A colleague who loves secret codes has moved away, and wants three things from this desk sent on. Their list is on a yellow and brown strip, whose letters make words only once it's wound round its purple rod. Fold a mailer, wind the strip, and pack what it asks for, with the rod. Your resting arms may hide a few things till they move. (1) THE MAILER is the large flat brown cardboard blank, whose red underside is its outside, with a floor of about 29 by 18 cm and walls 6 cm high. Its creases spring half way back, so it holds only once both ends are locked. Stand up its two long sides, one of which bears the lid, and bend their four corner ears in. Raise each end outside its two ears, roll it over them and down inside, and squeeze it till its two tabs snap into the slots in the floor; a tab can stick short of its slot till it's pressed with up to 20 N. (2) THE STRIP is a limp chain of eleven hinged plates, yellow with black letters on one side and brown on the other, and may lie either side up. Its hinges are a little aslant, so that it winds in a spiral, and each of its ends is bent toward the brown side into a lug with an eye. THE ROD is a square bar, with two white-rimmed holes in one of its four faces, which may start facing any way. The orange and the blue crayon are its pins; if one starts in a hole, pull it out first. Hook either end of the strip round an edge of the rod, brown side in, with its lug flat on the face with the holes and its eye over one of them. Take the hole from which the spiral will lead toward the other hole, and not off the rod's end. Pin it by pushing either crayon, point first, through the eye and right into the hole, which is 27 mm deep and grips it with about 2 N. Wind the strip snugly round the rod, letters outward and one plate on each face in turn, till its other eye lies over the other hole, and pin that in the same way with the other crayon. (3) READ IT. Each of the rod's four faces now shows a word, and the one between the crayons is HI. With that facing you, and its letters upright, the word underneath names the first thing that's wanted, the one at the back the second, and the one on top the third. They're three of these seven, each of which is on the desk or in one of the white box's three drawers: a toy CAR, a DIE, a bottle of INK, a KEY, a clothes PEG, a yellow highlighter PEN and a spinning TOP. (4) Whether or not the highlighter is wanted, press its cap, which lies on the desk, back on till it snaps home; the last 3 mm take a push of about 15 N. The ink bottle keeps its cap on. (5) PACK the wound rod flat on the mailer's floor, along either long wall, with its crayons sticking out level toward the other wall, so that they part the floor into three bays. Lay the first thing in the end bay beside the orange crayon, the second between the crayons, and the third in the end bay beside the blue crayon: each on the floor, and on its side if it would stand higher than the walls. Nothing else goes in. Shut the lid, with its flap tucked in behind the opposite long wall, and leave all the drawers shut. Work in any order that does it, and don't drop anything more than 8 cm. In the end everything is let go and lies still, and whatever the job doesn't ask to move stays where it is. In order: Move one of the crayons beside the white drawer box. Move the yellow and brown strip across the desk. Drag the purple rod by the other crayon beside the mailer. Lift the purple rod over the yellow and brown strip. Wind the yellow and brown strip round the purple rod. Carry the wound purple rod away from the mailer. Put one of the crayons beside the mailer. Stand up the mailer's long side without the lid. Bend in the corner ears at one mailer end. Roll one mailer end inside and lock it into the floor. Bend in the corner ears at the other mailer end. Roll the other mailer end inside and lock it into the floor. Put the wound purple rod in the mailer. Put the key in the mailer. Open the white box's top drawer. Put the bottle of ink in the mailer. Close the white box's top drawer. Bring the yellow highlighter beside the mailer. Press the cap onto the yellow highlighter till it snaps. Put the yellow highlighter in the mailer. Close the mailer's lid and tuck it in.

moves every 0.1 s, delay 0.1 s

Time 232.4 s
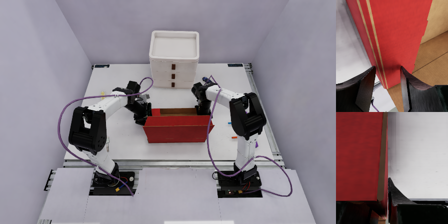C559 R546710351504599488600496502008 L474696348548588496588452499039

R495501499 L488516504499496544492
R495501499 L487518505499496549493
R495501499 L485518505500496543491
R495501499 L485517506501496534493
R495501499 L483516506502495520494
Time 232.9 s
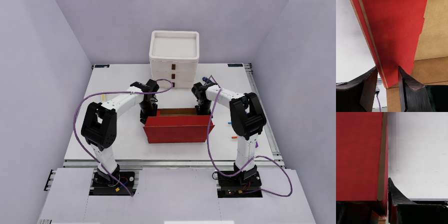C559 R546710351504599488600496503008 L473698347504600495600495498030

R495501499 L482517506502496512500
R495501499 L483517506501497509500
R495501499 L483517506501498509500
R495501499 L485516505501498509500
R495501499 L485516505501498509500
R495501499 L485516505501498509500
R495501499 L485516505501498509500
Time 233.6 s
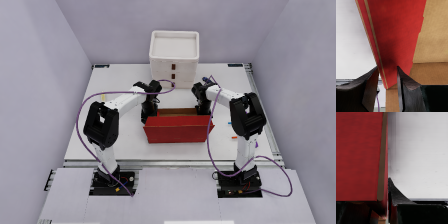C559 R546710351504599488600496503008 L473698347502600495600498499028

R495501499 L485516505501498509500
R495501499 L486516505501499509500
R495501499 L486513505501500509500
R495501499 L487510505501500508500
R495501499 L488505505502500507500
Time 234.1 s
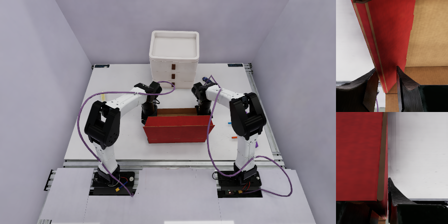C559 R546710351504599488600496503008 L473702347501600493600500501027

R495501499 L489500504503500506500
R495501499 L490498504503500505500
R495501499 L491498503503500505500
R496501499 L492497502502501504500
R496501499 L494497501501501503500
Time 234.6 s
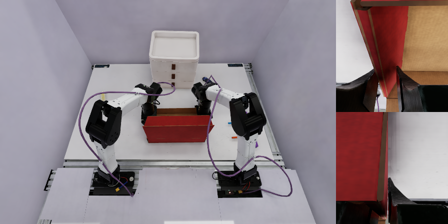C559 R546710351503599487600497502008 L471703348497600495600503501027

R497501499 L495497500
R497501499 L497497499
R498501499 L497497498
R498501499 L498497499
R498501499 L499497499
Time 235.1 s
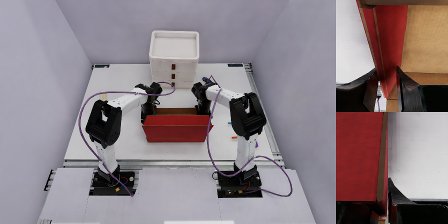C559 R546710351503599487600497501008 L471703349495600496600505501027

R498501499 L499497499
R498501499 L499497499
R498501499 L499497499
R498501499 L499497499
R498501499 L496503500500500498500
R498501499 L492510502500501496500
R499501499 L492515501500501496500
L495518500500501496500
L498518500500502497500
L498520500
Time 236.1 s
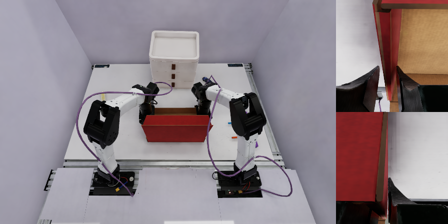C559 R545710351502599487600498500008 L469705349499600496600501501027

L498517500
L497516499
L495514498499500501474
L494514498499500501474
L492513498499500502483
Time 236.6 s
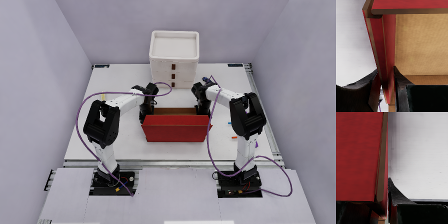C559 R545710351501599487600499500008 L469706350501600497600499500008

R502501499 L494513497498499502493
R502501499 L494513496498499502492
R502501499 L494513496498499502492
R502501499 L494513497
R502501499 L494513496498499502492
R502501499 L494513496498499502492
R502501499 L494513496498499502492
R502501499 L494513496498499502492
R502501499 L494513496498499502492
R502501499 L494513496498499502492
R502501499 L494513496498499502492
R501499499 L497504498499499501492
R499497500500500500493 L500496499500500500492
R499497494 L500496494
R499497487 L500496488
R498497472 L499496473
R497498458 L498497459
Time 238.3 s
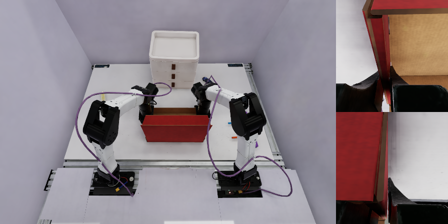C559 R544710350501599488600499500008 L468706349500600497600500500009

R500498453 L500497455
R500500500500500500493 L500500500500500500493
R500500500500500500493 L500500500500500500493
R501500519 L503502506
R503499512 L504504499
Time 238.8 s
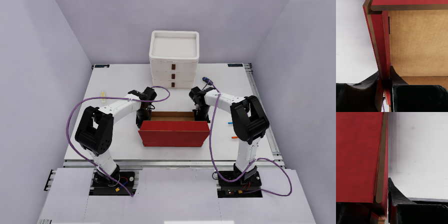C559 R541710346498599487600502502008 L465704343497600499600503501009

R505498505 L507503497
R506497503 L508503496
R506497503 L508503496
R506493503 L508502496
R506488503 L507500496
R506486503 L507498497
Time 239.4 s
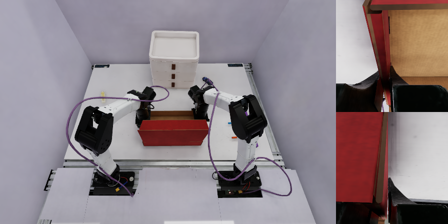C559 R540710346499599487600502503008 L465704343497600500600503502009

R506483504 L506497497
R506483503 L506496498
R506484503 L506497498
R505485502 L506497498
R505485502 L506497498
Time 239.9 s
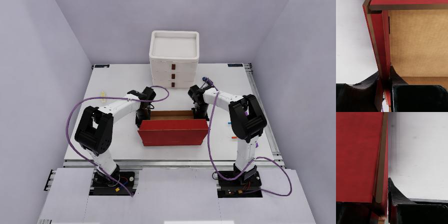C559 R540710347499599487600501503008 L465704343497600500600503502009

R505485502 L506497498
R505485502 L505497498
R505486502 L505497498
R503489501 L503498499
R502492501 L502498499
R500493501
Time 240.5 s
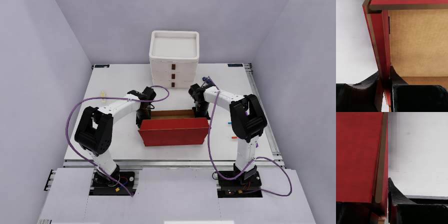C559 R542708347501599487600500504008 L466704342500600499600500504009

R499494501
R498494501
R498496502 L498499501
R498497502 L498500501
R497498502 L497501500
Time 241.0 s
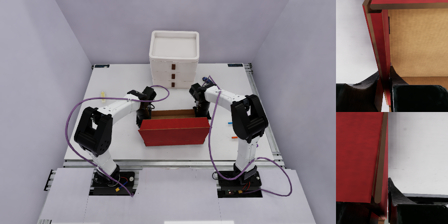C559 R543707347501599487600499504008 L467703342501600500600499503009

R497499501 L497502500
R497500501 L497502499
R497500501 L497502499
R497500501 L497502499
R497500501 L497502499
R497500501 L497502499
R497500501 L497502499
R497500501 L497502499
R498500500 L498502499
R498500500 L498502499
L498502498
L498502498
L499502498
R499501495 L498502493
R499501490 L498502488
R498501479 L497502476
R498502469 L496502463
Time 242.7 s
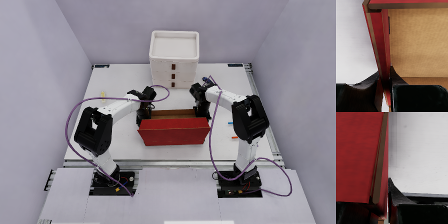C559 R542706346500599487600500503008 L467703342500600500600500502009

R498502463 L496501459
R498503462 L496502461
R499509470 L497505473
R499516477 L497509482
R499518487 L497508490498497501522
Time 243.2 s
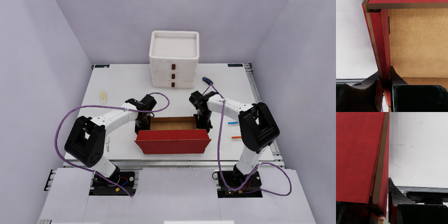C559 R542706332500599487600501501008 L466704331501600500600499499009

R500518493 L497507494499497501522
R501513497501497499523 L499504496499496500520
R505512494500495497523 L507501501501495496500
R508512490498494496520 L513500505502493494500
R512512489497494494500 L515501506503493493500
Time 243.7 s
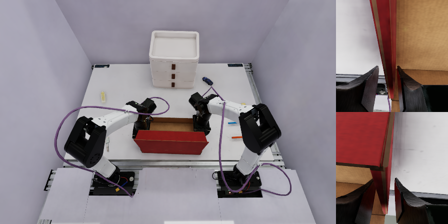C559 R538707334493599490600507497029 L462705327493600497600507495029

R513513488497493493500 L515500505503493493500
R514513488497493492500 L513500506503493494500
R513512489497494492500 L511500505502494495500
R511509493498494494500 L508499504502496496500
R508507496499495495500 L505499502501498497500
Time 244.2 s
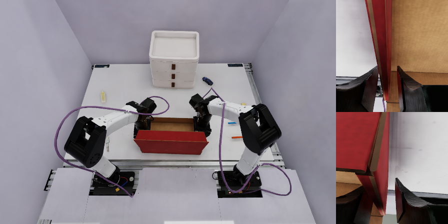C559 R540709332496599489600504499029 L464706328497600499600503501029

R505506497499496496500 L502499501
R503505497499498497500
R501504498
R500502498
L499499499
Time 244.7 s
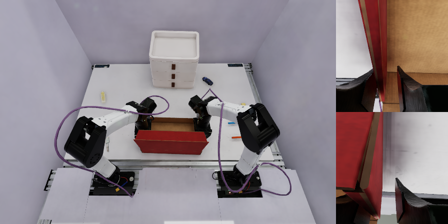C559 R542710331499599488600501503029 L465706329499600499600501502029

hold
hold
hold
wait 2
R497482500 L497482500
R495464500 L495465500
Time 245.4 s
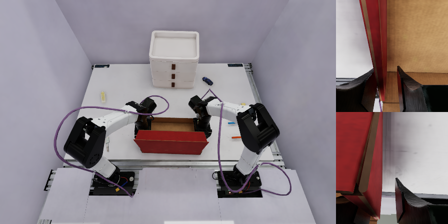C559 R542710331500599488600501503029 L465705329499600499600501502029

R496447501 L496448501
R495434504 L498438503
R513433506504499504532 L486437517509504493500
R531437505506496506532 L472440528516507487500
R555455506507497506524 L461440541526512484500
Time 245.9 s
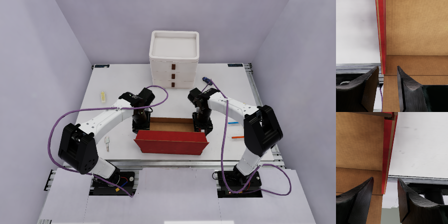C559 R541696333499599489600501504049 L465688332504600505600496501029

R570468511509500507500 L462437550534518484500
R576482514510502506500 L469437556541525490500
R577492511510502505500 L473437562546528495500
R575496514511502503500 L477441561546528501500
R573496516513501502500 L479443560545526504500
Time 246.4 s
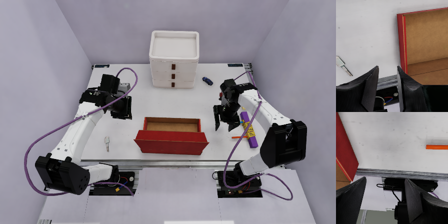C559 R569687336494600497600506495061 L448668347521589540597484483029

R572495520516500501500 L486452550538521505500
R572495523517499499500 L491459542531517505500
R573498524517497497500 L497469531522512503500
R573500525517495495500 L500476524516508502500
R561511524516491495500 L501481519512505501500
